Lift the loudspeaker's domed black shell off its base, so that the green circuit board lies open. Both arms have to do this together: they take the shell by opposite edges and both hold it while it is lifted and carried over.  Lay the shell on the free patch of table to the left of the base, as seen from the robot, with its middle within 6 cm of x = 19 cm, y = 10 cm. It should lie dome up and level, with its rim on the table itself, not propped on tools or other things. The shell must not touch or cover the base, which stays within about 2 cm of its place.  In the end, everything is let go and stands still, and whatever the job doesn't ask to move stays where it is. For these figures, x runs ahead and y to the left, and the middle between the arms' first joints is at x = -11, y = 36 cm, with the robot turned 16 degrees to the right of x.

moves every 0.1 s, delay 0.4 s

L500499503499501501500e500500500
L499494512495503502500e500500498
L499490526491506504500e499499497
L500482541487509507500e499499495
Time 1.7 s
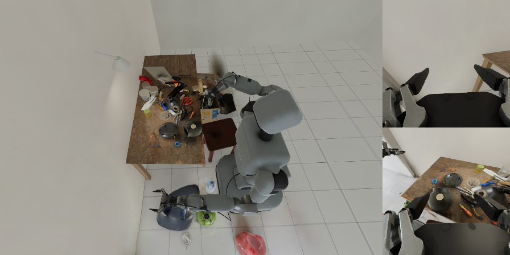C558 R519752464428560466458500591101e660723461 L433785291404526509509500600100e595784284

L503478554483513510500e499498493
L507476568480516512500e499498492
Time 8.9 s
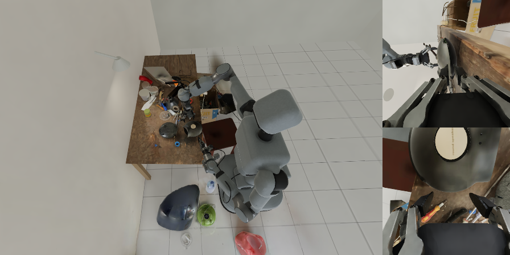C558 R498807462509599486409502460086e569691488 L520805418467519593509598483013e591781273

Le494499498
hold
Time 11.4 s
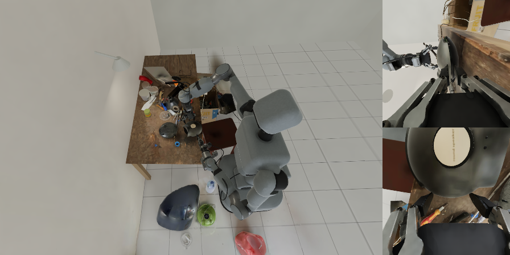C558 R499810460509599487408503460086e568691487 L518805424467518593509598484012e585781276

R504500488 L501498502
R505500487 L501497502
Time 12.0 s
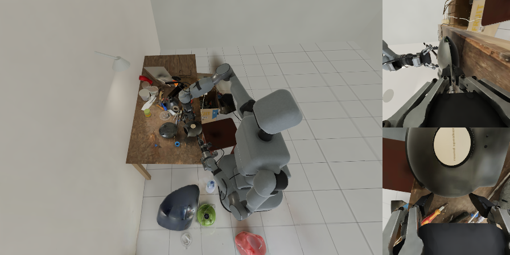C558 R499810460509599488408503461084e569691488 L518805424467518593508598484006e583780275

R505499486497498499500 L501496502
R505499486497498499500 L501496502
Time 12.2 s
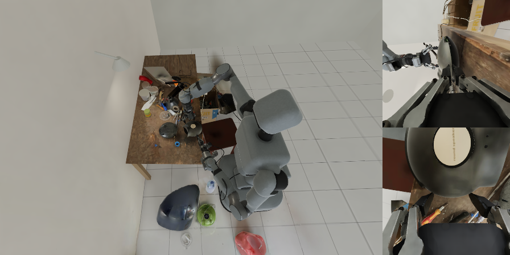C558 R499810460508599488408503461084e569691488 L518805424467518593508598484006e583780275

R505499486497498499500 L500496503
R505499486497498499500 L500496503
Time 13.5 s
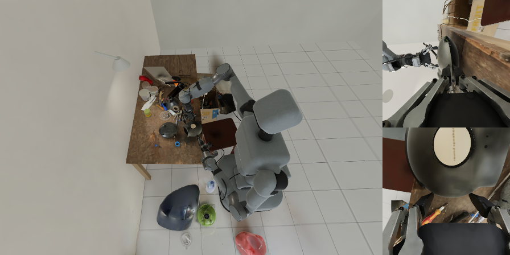C558 R499810460509599488408503461084e569691488 L518805424467519592509598483006e582779274

R503488486497499500500 L499482503
R503493486497498499500 L499487503
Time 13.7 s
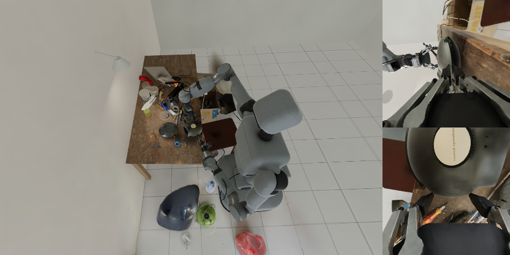C558 R499809460509599488408504461084e569691488 L518804424467520592509598482006e582779274

R504497487497498499500 L499491504e495499500
R504498487497498499500 L499492504e495499500
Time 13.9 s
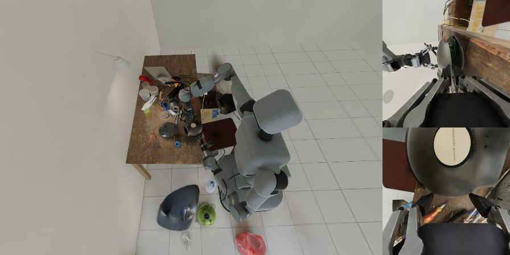C558 R499806460509599488408503461084e571691488 L518801424467520592509598482006e582779273

R504498487497498499500 L499492504
R504498487497498499500 L499492504
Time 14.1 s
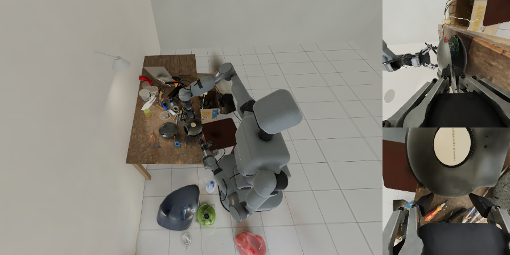C558 R499804460508599488408503461084e572691489 L518799423467520592509598482006e582779273

R504498487497498499500 L499492504
R504498487497498499500 L499492504
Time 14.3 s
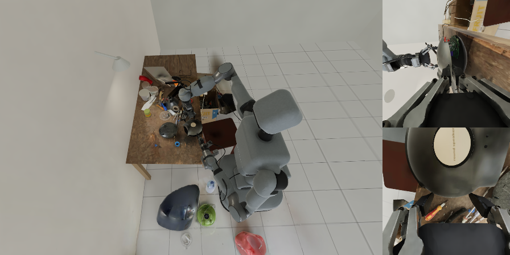C558 R499804460508599488408503461084e572691489 L518799423467520592509598482006e581779273

R504498487497498499500 L499492504
R504498487497498499500 L499492504
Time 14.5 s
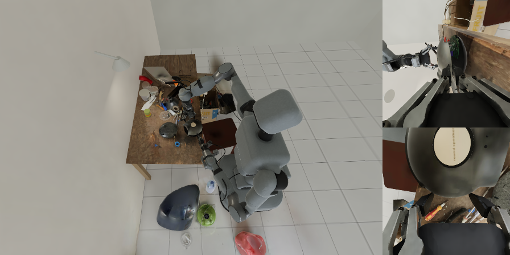C558 R499803460508599488408503461084e572691489 L518799423467520592509598482006e581778273

R504498487497498499500 L499492504
R504498487497498499500 L499492503
R504498487497498499500 L499492503
R504498487497498499500 L499492504
R504494483497499499500 L499488500
R504489479497499499500 L499483496
R503489480497499500500 L499483496
R504492478497499500500 L499486495502501501500
R505494475497499499500 L499488492502502500500
R504493473497499499500 L498487489
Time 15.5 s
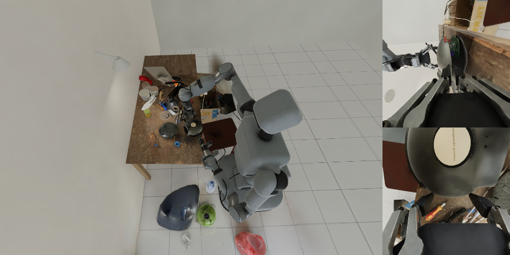C558 R499803459509599488408504461084e572691489 L518798423467520592509598482006e581778272

R503492473497499500500 L498487489501502501500
R504494477497499500500 L499488493
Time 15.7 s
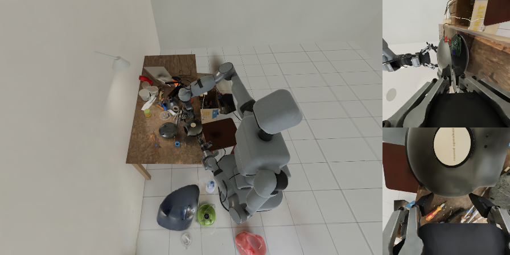C558 R499801458508599488408503462084e572690489 L518796421467520592509598482006e581778270

R504495476497499499500e496493498 L499490493
R505496474497500499500e494492497 L499491491
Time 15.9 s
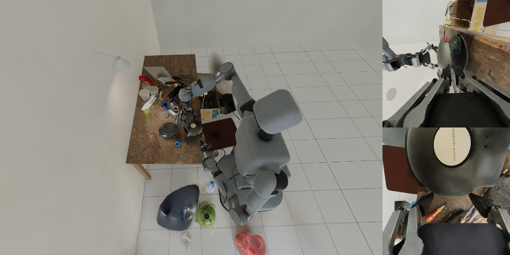C558 R500800455508599488407503462084e572690489 L517795418468519593509598483006e581777268

R505496473 L499491489502502501500
R506496473497499499500 L500491489502502501500
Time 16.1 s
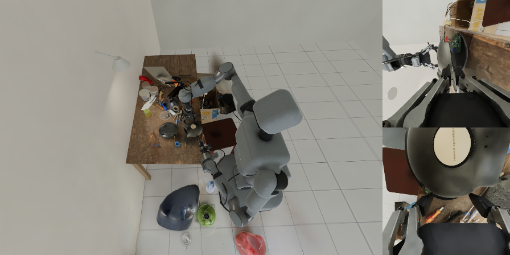C558 R499799453508599488407503463084e572690488 L517794416469520593509598482006e581776266

R505496472497499499500 L500491489501502501500
R505496472 L500491489
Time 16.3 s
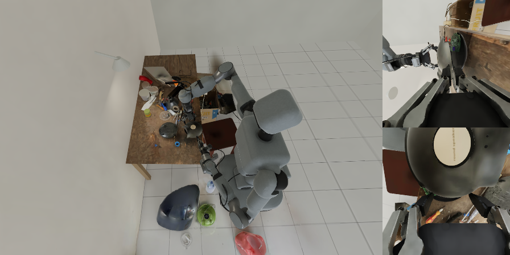C558 R499799450508599488407503464084e571689488 L517794413469520593509598482006e581775264

R505496478497499499500 L500492494
R505497478 L500493495502502500500
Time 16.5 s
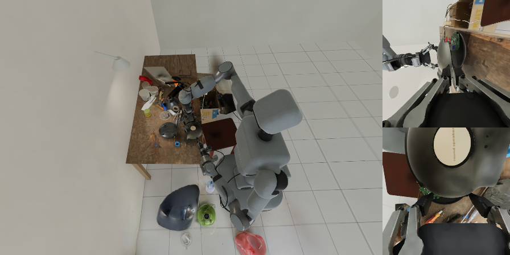C558 R499799448508599488406503465084e570688488 L516793410470519594508598482006e581774261

R506498476497500499500 L500493492
R505498472 L499494489
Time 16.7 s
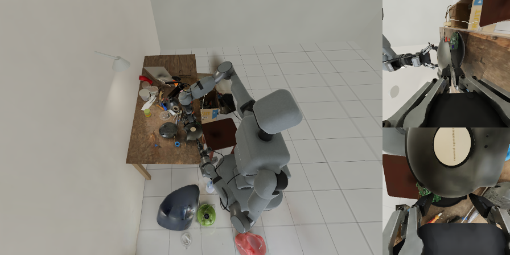C558 R499798445508599488406503465084e569687487 L516793408471519594508598482006e581773259

R506497472497500499500 L500494489501502501500
R506497473 L501493489
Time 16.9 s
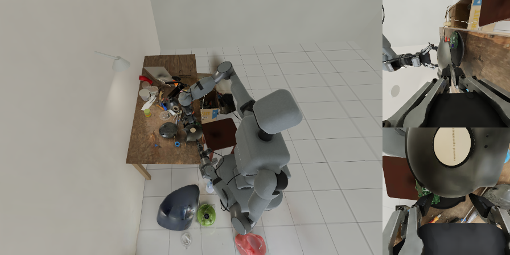C558 R499798443508599488406503466084e568687487 L516793406472519594508598482006e581771257

R505497473 L500493489501502501500
R505497474498499500500 L501494491
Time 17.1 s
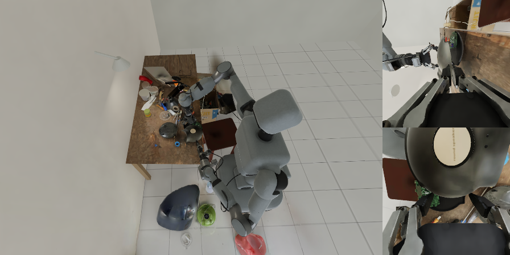C558 R499798440508599487406503467084e568687487 L515793403473519594508598482006e581770255

R505498474 L500495491501502500500
R506498474497500499500 L501495490
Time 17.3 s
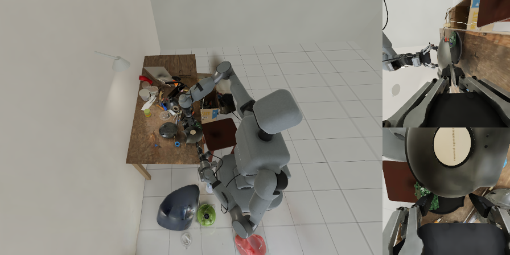C558 R500798437508599487405503468084e566686486 L515793400473519594508598482006e582769253

R506498473497500499500 L500495490502502501500
R506498473497499499500 L501495490502502501500
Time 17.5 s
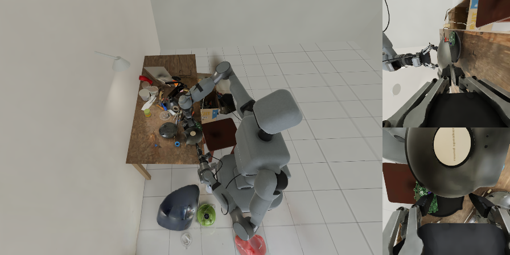C558 R499798435507599487405503469084e565686486 L515793397474519595507598482006e582767251

R505498473497499499500 L501496490501502500500
R506498473 L501496490501502500500
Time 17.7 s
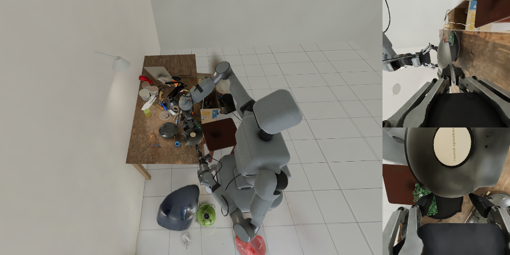C558 R500798432507599488405503470084e564686485 L515793394475520595508598482006e582766249

R505498474497499500500 L501496491
R506499475497500499500 L501497491501502500500
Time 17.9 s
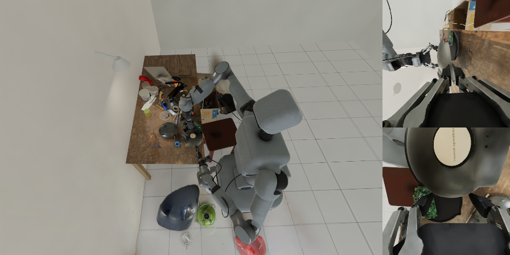C558 R500799429507599487404503471084e563685485 L514793391476519595507598482006e582765247

R506499474 L501498491
R505500474 L501499491502502500500
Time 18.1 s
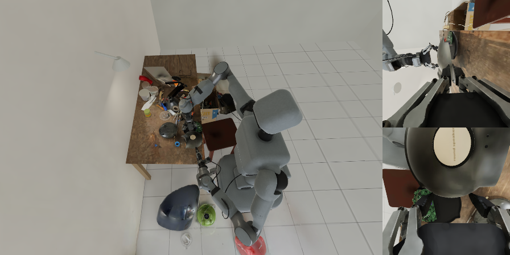C558 R500799426507599487404503471084e561685484 L514793388477519595507598482006e583763245

R505500474498499500500 L501500491502503500500e493490492
R506500474 L501500491e491488491
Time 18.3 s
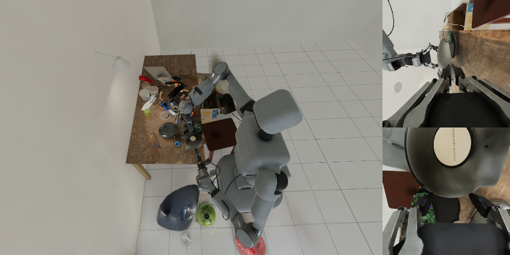C558 R500799424507599487404503472084e560685483 L514794385477519595507598482006e583762244

R506500474497500499500 L502500491
R507500476497500499500 L503500493501502500500
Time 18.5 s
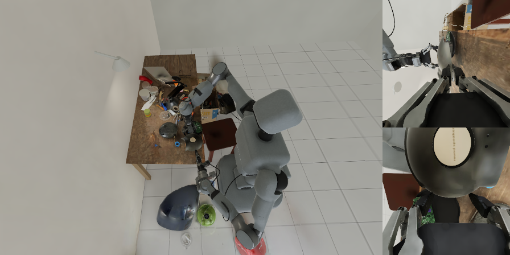C558 R500800421507599487404503473084e558685482 L514794383478519596507598482006e583760242

R506502477497499499500 L503503494
R505504478497498499500 L502506495501502501500
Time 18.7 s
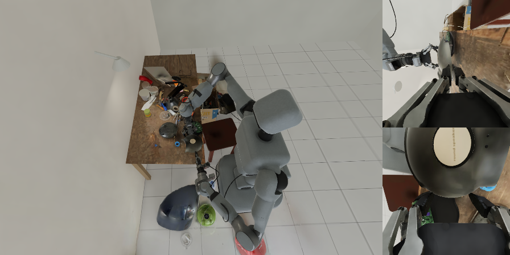C558 R500801418506599487403503474084e556685481 L513795380479519596507598482006e582759240

R506506478497499499500 L502508495e492494497
R506507478 L502508495501502500500e490492496
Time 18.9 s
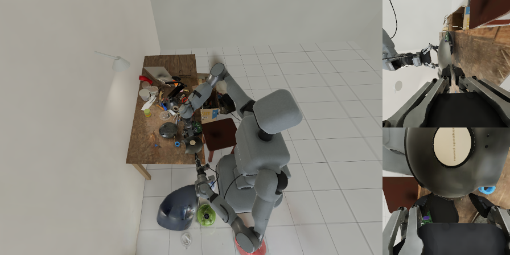C558 R500802416506599487403503475084e555685480 L513796377480519596507598482006e582757239

R506506479 L502508496
R506505480 L502506497
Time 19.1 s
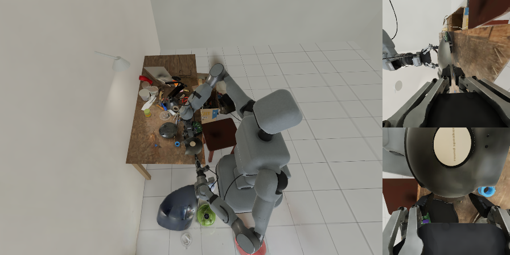C558 R500803413506599487403502475084e553685480 L513797375481519596506598482006e582756238

R506505483498499499500e491498493 L502506500
R506505485e492498494 L502506502e491498501
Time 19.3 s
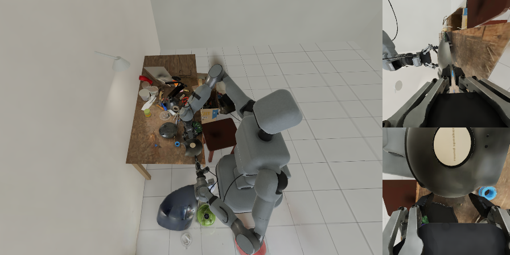C558 R500805411506599486403502476084e551685479 L513800373481519596506598482006e581754237

R507505488498499498500 L503506505e489498502
R506504487497499498500 L503505505
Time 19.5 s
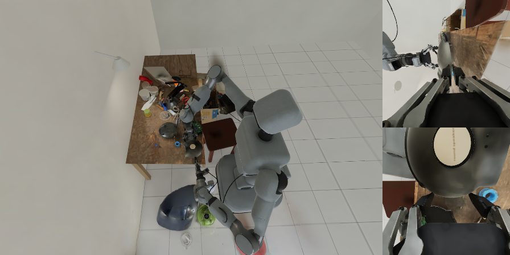C558 R500807410506599486403502476084e550686478 L513802371482519597506598482006e580753236

R505504487497499499500 L503504505501502500500
R505503488497498499500 L502503506
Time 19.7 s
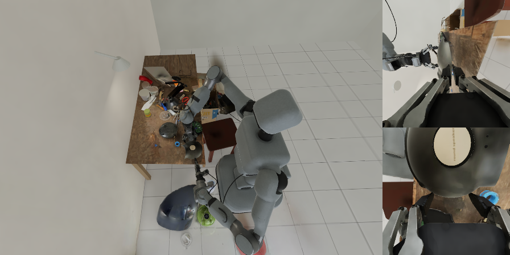C558 R500809408505599487403502477084e548686477 L512804370482519596506598482006e579753236

R504502489497498499500 L502502506
R504501489498498499500 L502501506e492498502
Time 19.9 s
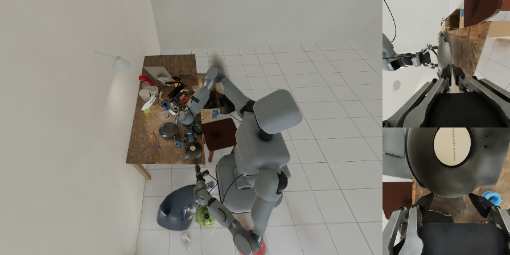C558 R500810408506599487403503477084e547686476 L512805369482519597506598482006e578752236

R505501489 L502500507e490497501
R505501489 L502500506
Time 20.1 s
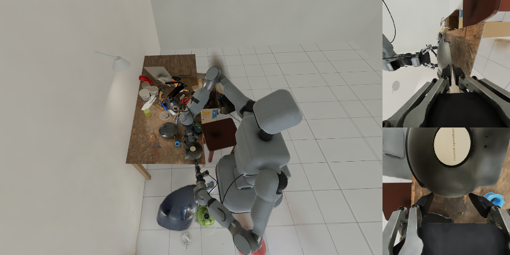C558 R500812408506599487403503477084e546687476 L513807369482519597506598482006e577752236

R505501489497499499500 L502500507
R505501489497499499500 L502500507
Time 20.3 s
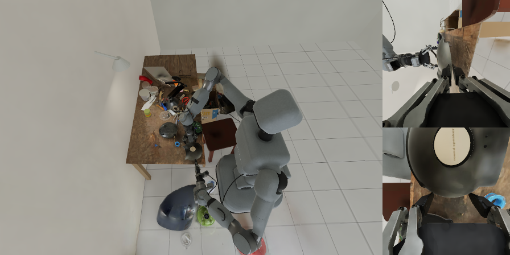C558 R500813408506599486403503477084e546687475 L513808369483519597506598482006e577752237

R504501489497499499500 L501500507
R504501489497498499500 L502500507
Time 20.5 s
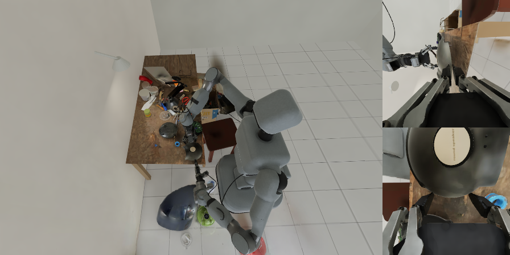C558 R500814408506599487403503477084e545687475 L513809369483519597506598482006e575752237

R504501489498498499500 L502500507e492499503
R505500490 L502499507e491498502
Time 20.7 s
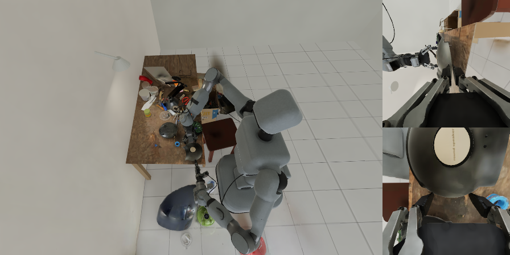C558 R500814407506599487403503477084e545688475 L513810369483519597506598482006e575752237

R505500490 L502499508
R505501490497499500500 L502499508
